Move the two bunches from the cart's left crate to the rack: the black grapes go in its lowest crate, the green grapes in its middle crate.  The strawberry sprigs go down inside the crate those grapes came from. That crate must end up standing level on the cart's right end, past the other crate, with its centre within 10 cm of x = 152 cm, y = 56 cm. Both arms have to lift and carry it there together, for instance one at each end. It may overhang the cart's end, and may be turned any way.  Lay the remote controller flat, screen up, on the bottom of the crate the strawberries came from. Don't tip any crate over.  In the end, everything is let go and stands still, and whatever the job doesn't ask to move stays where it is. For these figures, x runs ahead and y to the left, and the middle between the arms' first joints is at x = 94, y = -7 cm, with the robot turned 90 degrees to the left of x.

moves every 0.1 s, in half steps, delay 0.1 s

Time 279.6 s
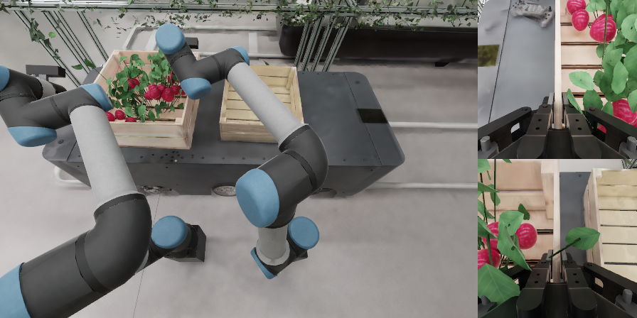C558 R457637431501584554600500498009 L363635389501582558600500498008

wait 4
R511502501 L510502503
R522502500500502500492 L520504506498502499492
R534502500 L529504508
R544502498500504500492 L538504509498504499492
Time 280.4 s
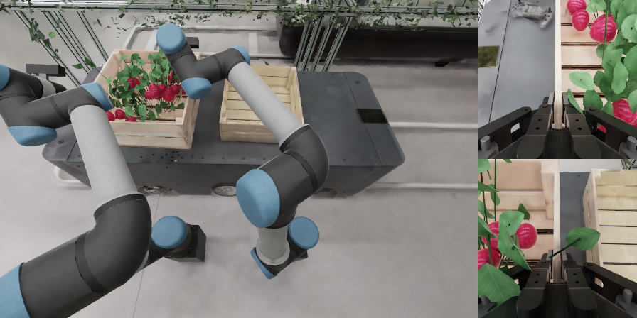C558 R458637431501584554600500498009 L365634390501582558600500498008

R548502498 L543504509
R551502497500504500492 L546504508498504499492
R551502497 L546506508
R552502495500504500492 L546506508498504499492
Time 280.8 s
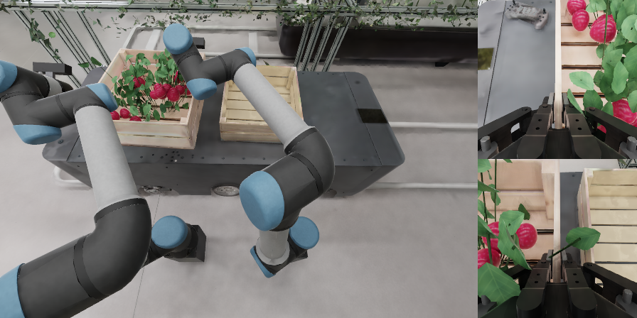C558 R464637431502584554600500496009 L370634391502582558600500496008

R540502496 L536506505
R540502496 L536506505
R542502497500504500492 L537506506500504500492
R545502496 L540506505
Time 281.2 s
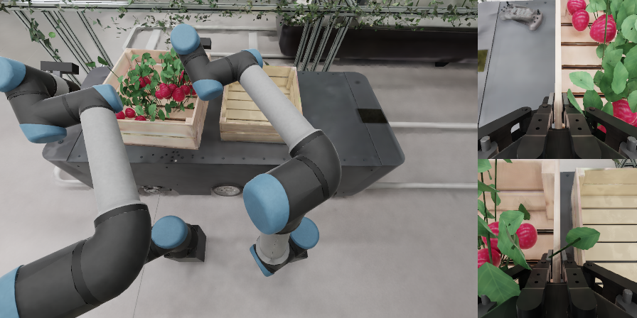C558 R469637430503584554600500495009 L374634392503582557600500495008

R549502496500504500492 L544506507
R549502496 L546506508500504500492
R551502497500504500492 L546506508
R551502497 L546506508498504499492
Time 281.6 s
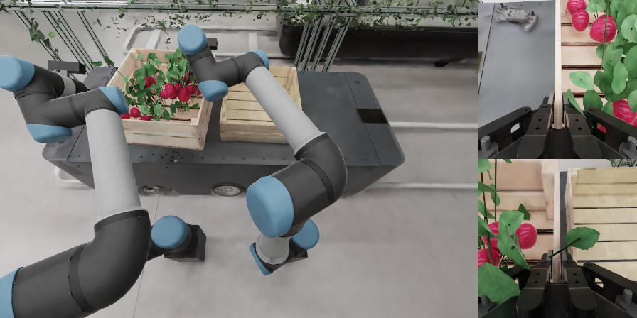C558 R475637430504584554600500493009 L379634393504582558600500493008

R551502497500506500492 L545506510
R540502496 L537506508498504499492
R540502496 L537506508
R542502497 L537506506500504500492
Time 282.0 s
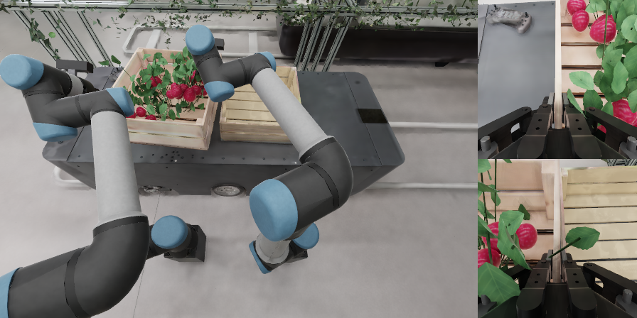C558 R480637429505584554600500491009 L384634395505582557600500491008

R545502496500504500492 L540506505
R547502497 L544506507500504500492
R549502496 L544506507
R549502496500504500492 L546506508497504501492
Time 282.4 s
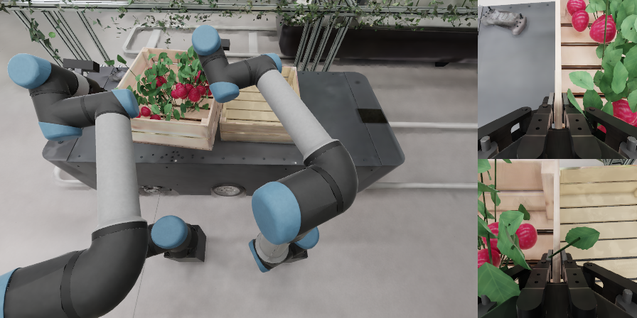C558 R486637429506584554599500490009 L389634395506582558599500490008

R551502497 L546506508
R551504497500504500492 L545506510497504501492
R540504496 L537506506
R540502496 L537508506
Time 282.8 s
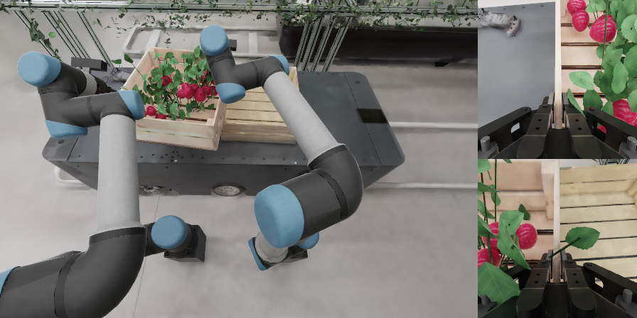C558 R492637429506584554599500488009 L395634397507582557599500488008

R542502497500504500492 L537508506500504500492
R545502496 L539508507
R547502497500504500492 L543508509
R549502496 L545506510500504500492
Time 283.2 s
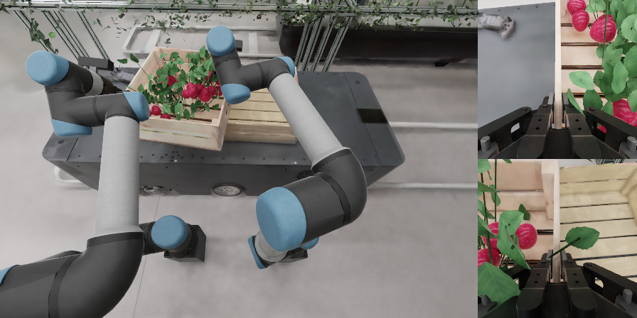C558 R497637428507584554599500487009 L399634398508582557599500487008

R549502496500504500492 L546506508
R549502496 L546506508498504499492
R549504496500504500492 L546506508
R540504496 L537506508498504499492
